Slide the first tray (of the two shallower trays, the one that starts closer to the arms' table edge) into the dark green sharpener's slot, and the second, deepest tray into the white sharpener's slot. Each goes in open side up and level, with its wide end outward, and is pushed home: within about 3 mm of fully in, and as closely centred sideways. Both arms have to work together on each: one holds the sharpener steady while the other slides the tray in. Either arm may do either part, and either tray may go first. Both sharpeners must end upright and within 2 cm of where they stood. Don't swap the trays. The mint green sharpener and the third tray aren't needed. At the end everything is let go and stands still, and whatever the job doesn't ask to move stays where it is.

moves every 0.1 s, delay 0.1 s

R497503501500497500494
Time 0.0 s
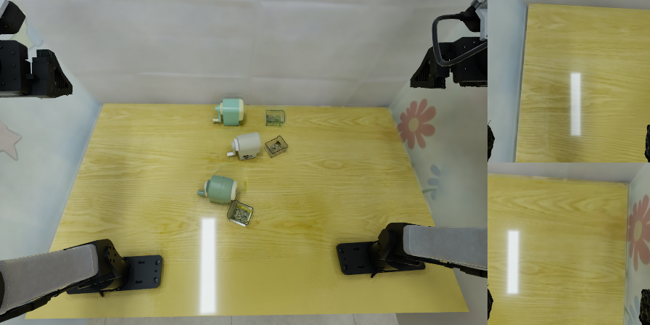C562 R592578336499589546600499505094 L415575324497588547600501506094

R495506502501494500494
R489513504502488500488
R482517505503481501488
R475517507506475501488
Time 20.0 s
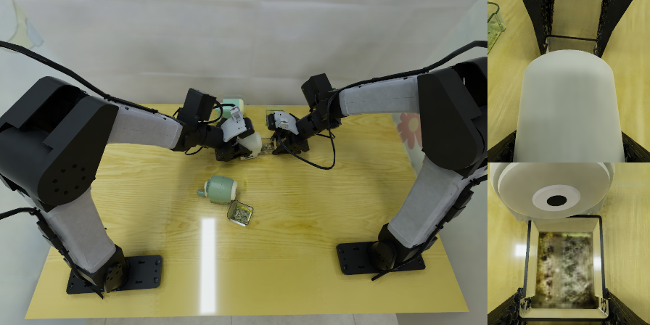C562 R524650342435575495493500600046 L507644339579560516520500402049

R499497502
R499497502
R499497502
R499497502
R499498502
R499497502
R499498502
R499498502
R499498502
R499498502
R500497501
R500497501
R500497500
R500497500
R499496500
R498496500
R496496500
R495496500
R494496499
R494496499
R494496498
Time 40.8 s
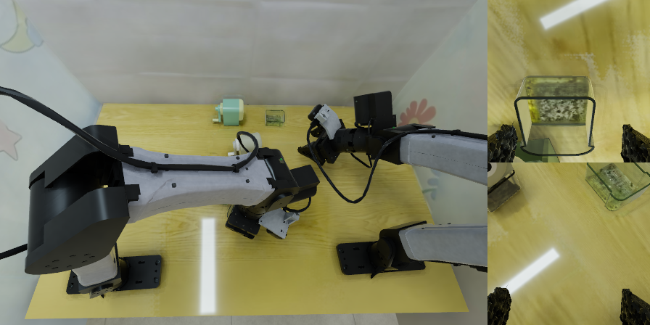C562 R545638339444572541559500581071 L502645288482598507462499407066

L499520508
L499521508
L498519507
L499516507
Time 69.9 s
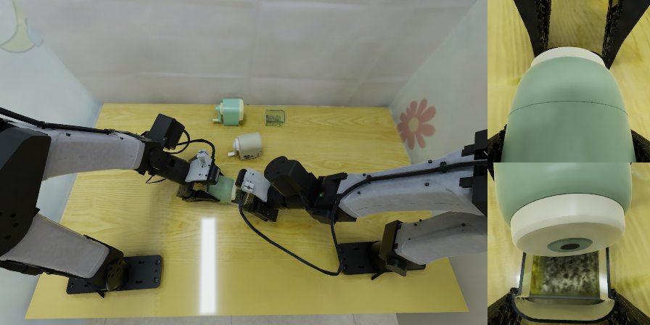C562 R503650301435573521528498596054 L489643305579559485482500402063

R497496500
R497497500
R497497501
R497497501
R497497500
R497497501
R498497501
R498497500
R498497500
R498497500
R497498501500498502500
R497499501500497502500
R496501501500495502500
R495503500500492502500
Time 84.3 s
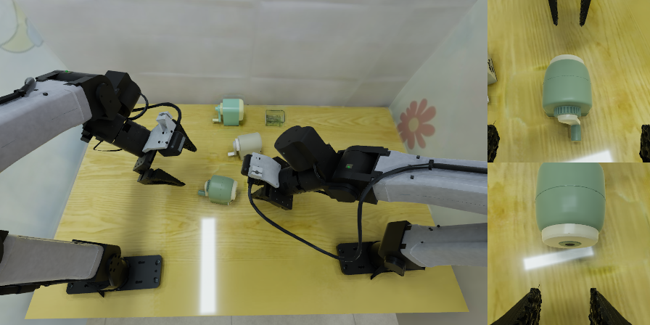C562 R508633301438577511517499599033 L472617308574566485481499402088

hold
hold
hold
hold
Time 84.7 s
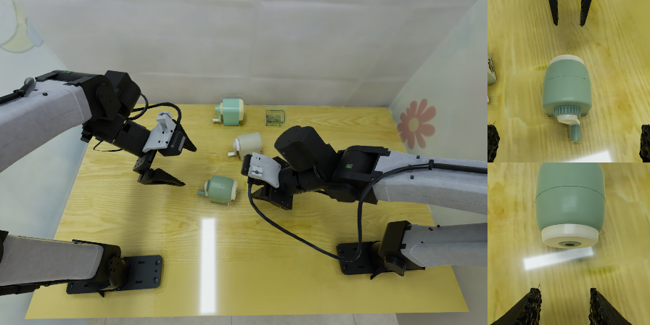C562 R508633301438577511517499599033 L472617308574566485482499402088

hold
hold
hold
hold
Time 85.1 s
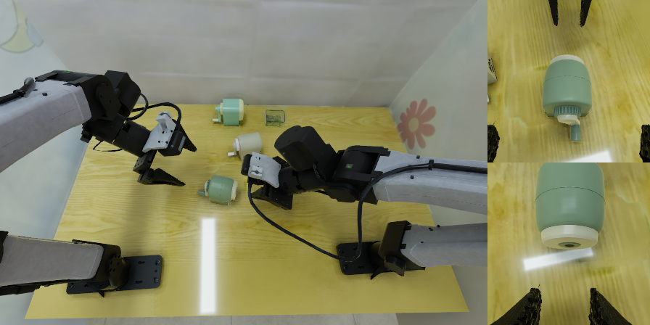C562 R508633301438577512517499599033 L472617308574566485482499402088

hold
hold
hold
hold
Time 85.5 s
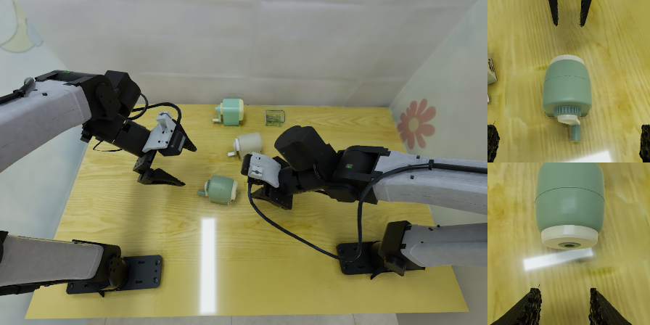C562 R508633301438577512517499599033 L472617308574566485482499402088

done
